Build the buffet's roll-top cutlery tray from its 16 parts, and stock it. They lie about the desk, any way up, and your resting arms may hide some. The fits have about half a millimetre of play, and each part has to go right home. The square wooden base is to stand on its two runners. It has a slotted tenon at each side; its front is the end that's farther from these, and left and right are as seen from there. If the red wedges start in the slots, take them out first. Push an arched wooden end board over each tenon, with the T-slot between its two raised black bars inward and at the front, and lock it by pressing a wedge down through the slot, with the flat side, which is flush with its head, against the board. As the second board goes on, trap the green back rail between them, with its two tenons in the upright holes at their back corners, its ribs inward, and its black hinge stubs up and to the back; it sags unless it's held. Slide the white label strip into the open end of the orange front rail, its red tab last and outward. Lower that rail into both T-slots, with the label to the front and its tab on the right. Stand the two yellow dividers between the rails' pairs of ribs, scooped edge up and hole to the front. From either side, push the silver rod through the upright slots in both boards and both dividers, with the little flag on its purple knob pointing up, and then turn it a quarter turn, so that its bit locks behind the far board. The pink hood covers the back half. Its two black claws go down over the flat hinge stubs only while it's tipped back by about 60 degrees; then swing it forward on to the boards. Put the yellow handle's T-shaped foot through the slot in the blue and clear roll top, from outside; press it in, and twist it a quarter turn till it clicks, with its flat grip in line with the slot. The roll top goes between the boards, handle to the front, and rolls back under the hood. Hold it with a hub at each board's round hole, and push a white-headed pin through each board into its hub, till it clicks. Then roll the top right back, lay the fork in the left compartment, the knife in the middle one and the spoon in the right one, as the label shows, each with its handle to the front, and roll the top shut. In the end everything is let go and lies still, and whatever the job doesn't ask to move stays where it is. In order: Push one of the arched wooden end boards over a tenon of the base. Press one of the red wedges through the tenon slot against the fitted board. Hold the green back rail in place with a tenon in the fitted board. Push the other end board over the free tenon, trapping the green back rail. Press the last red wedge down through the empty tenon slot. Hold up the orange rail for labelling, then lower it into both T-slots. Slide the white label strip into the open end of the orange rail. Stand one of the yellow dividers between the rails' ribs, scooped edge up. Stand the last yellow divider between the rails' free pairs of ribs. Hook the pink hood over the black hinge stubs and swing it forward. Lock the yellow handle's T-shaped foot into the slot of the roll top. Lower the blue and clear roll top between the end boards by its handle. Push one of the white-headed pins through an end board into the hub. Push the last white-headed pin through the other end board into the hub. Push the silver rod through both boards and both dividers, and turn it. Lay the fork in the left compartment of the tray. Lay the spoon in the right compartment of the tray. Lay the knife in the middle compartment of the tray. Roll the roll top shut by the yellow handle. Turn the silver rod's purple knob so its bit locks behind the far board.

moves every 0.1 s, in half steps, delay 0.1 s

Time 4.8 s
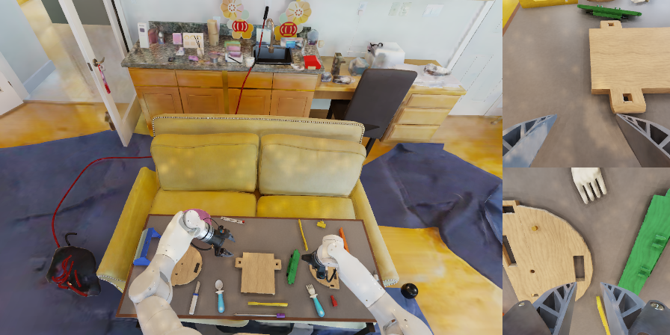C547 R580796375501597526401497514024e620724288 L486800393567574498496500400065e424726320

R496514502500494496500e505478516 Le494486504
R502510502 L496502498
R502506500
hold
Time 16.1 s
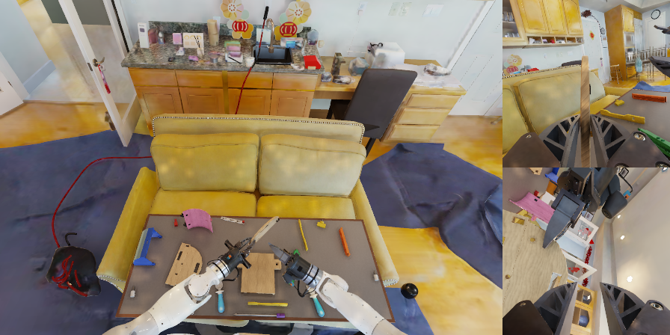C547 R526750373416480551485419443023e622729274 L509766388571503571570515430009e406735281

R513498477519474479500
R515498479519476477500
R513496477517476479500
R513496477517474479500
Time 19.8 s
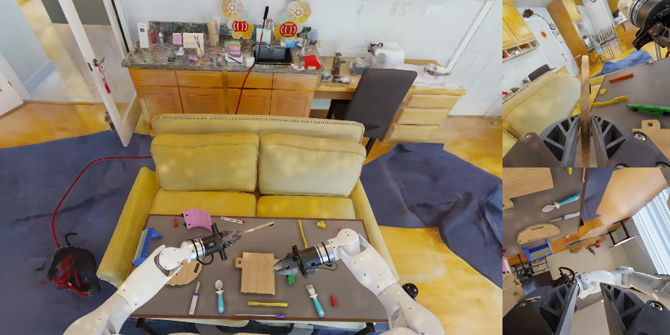C547 R528748349406526478511463408023e623715292 L493747385587521544531546417009e395712284

L448442504515522525492
L450444498515522525492
L450446492513524527492
L455450480513524525492
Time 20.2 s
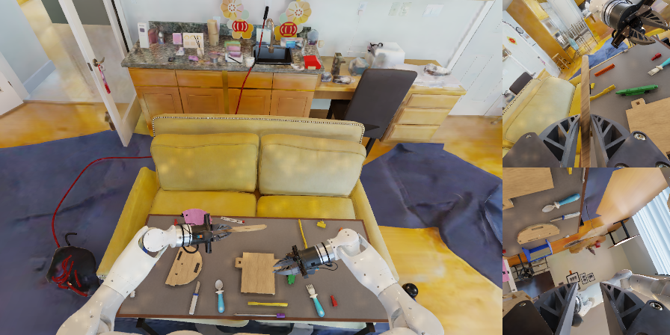C547 R528748349406526478511463408023e623715292 L484737383589536530504558418009e394706285

L461452470515524525492
L476472451515524525492
L491484442515524525492
L521506441513526527492
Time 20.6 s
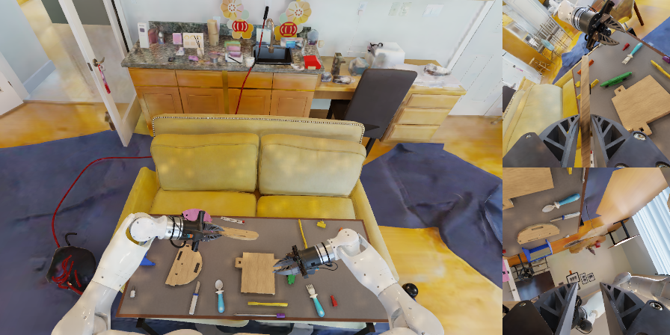C547 R528748349406526478511463408023e623715292 L477730374585550518478564426009e394703286

L542514450513526527492
L558518463513526525492
L565520473513526525492
L569522483511528524492
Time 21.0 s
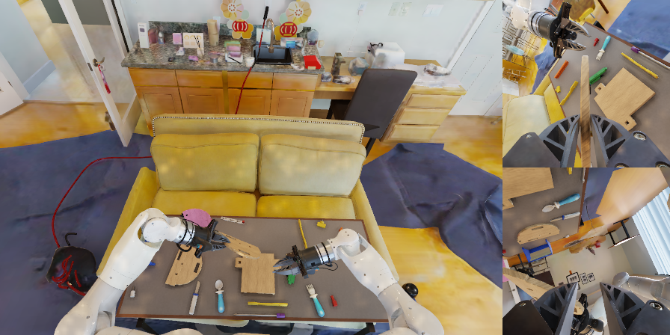C547 R528748349406526478511463408023e623715292 L485734365575566509452563439009e395705291

L571522487511528524492
L566520491511524524492
L558518491511520520492e533494561
L546514494507518516492e524480545
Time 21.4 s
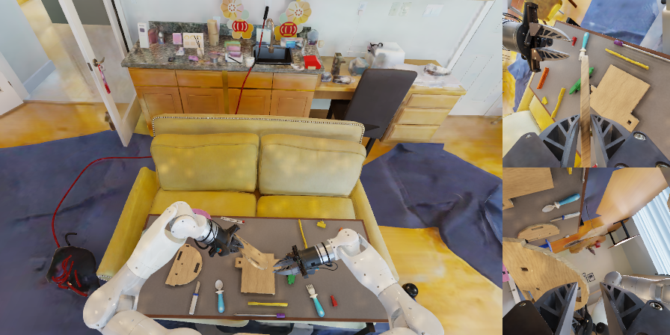C547 R528748349406526478511463408023e623715292 L497738363563577503432558455009e403711305

L524512495502510510492
L520510497502506506492
L522510497502508508492
L526508495502510508492e511474524
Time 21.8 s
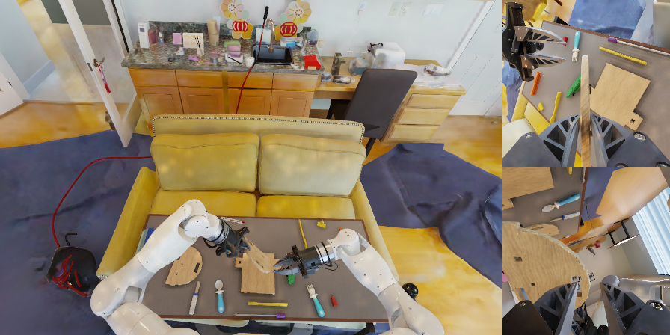C547 R528748349406526478511463408023e623715292 L502740363557582501424553463009e407708311

L520506497502506506492e503464516
L510510500502504506492
L512510497502504506492
L516506497502506506492
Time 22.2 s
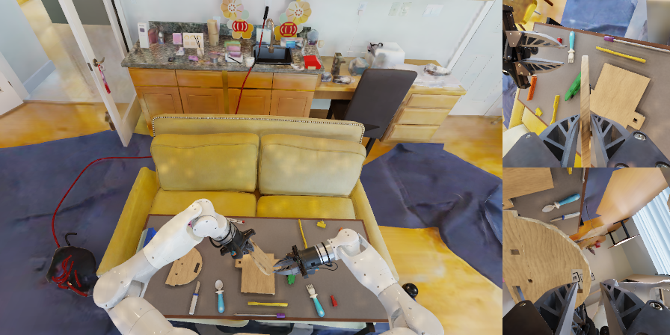C547 R528748349406526478511463408023e623715292 L506742362553584500420551468009e408704315

L518506497500506506492e509470516
L510504500e500470508
L500504500
L498504500
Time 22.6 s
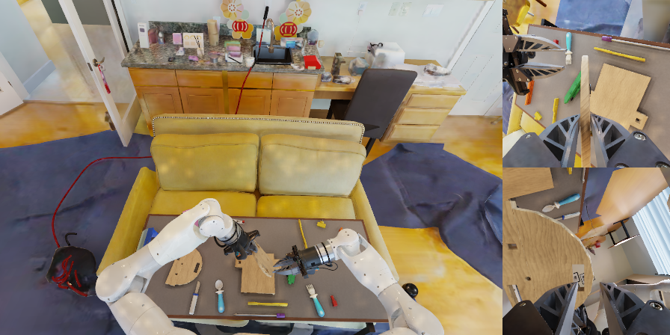C547 R528748349406526478511463408023e623715292 L508742362551586499417549471009e410701318

hold
hold
R482504495
R465510490498502500500
R463510484
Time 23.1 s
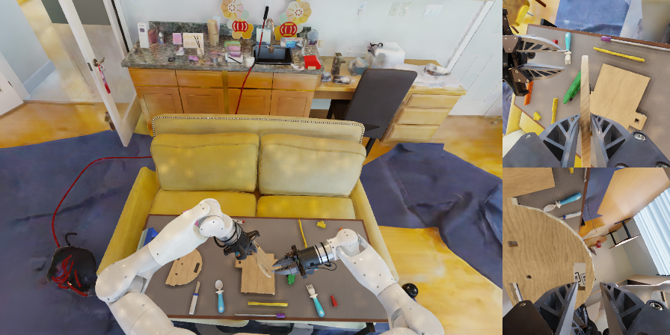C547 R526749349406527479510463407023e623715292 L508743362551586499417548471009e410701317

R477508487
R482506493
R480506493
R480506491
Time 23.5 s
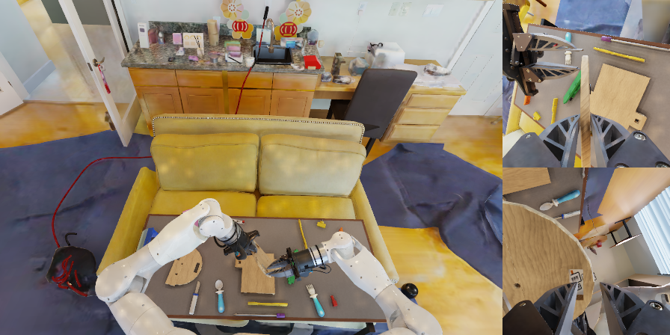C547 R521750347406526479510463408023e623716292 L508743362551586499417548471009e410701317

R482506493
R488504495
R488504495
R486506497
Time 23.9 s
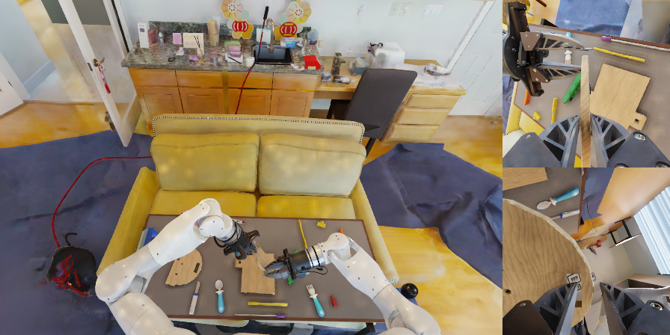C547 R519751347406526479510463408023e622717292 L508743362551586499418548471009e410701317

R488506495
R492504494
R494504496
R496504496500500500477e502492502
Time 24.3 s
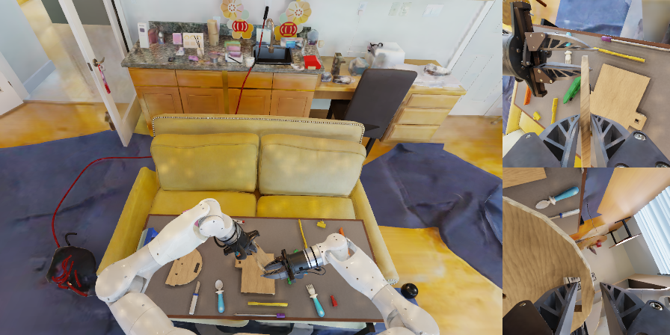C547 R517751346406526479510463408023e622718292 L508743362551586499418548471009e410701317

R496504498500500500477e502492502
R500500500500500500487
R500500500500500500487
R500500500500500500487
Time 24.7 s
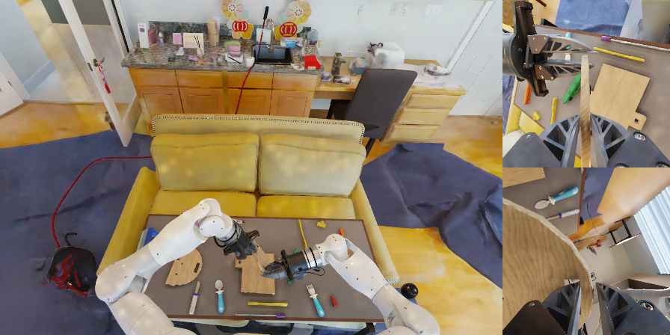C547 R516752346406526479510463408014e622717293 L508743362551586499417548471009e410701317

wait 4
L500500500502500500514
L500500500502500500511
L500500500500500500508
hold
hold
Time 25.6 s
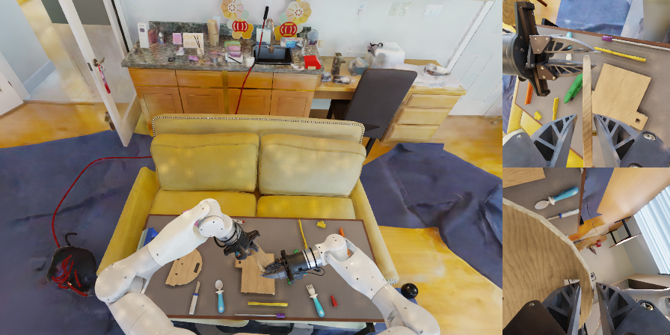C547 R516752346406526479510463408014e622717293 L508742362551586500418549471019e410701317

hold
L492490498
L486478499
L472456503
L464442504e483454485
L474460505e485454485
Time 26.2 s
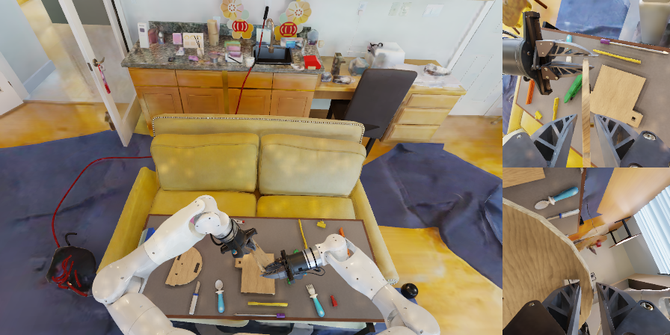C547 R516752346406526479510463408014e622717293 L505736361551586499418549471019e408699316

R506504508484506503490 L478518511494486500507
R515508515470514505490 L480560511484476501507
R517514517464516508490 L477574513480472501500
R517516515466516508490 L477574513480472499500
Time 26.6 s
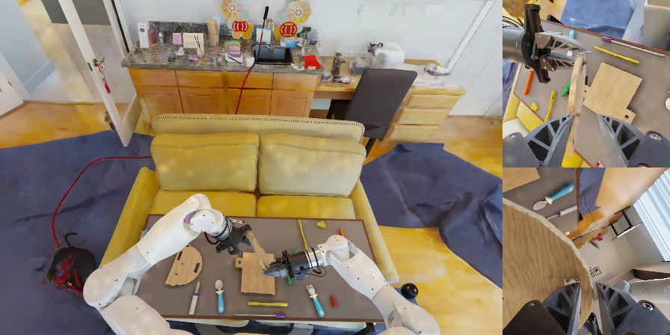C547 R518752348404521482506451413014e622717292 L501739364552586500422547459025e406695313

R510512510478510505490 L482550509486482501500e492498490
R512512509478510503490 L482550509486482501500e494496492
R517510515470514505490 L481560513484476499500
R514512509478510503490 L480552507486482501500
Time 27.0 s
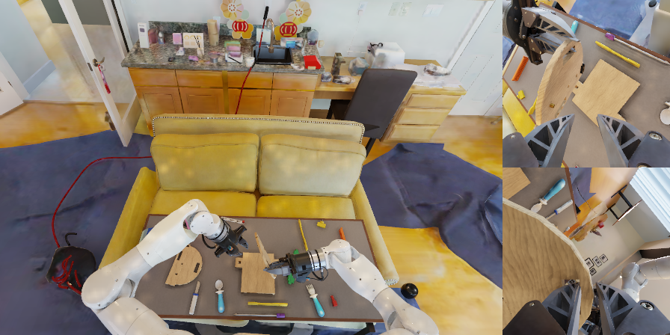C547 R521753351402514487501436424014e622719291 L498750366553585499430543442025e404696311

R516514509478510503490 L482550507486482501500
R519512515470514507490 L481560513484474499500
R517512511480510505490 L482552507486482501500
R517512511480510503490 L482550507486482501500
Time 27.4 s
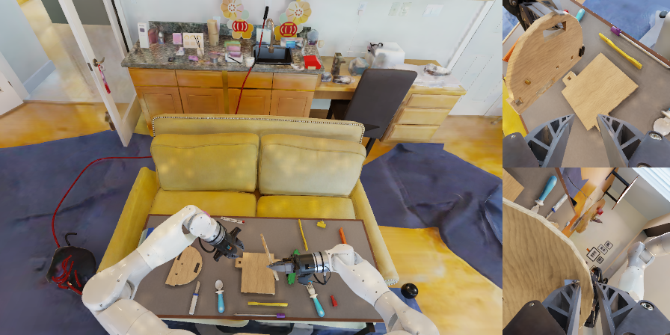C547 R524755354401509494497423436014e622720289 L495760369554584498440537429025e404699310

R523510517470514505490 L482560511482476499500
R519512511478512503490 L486552505486482501500
R519512511478512503490 L486550507486482501500
R525510515472514507490 L484560511484476499500
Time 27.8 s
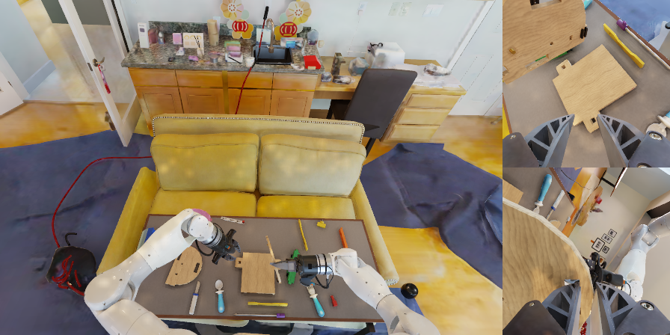C547 R528757357400505501495414449014e623720287 L492770371554584498451529418025e404702310

R521510511480510505490 L484552505486482499500
R523512513478512503490 L484550505486482499500
R527512517472516507490 L485560513484476499500
R521512511480510505490 L484552505486482501500
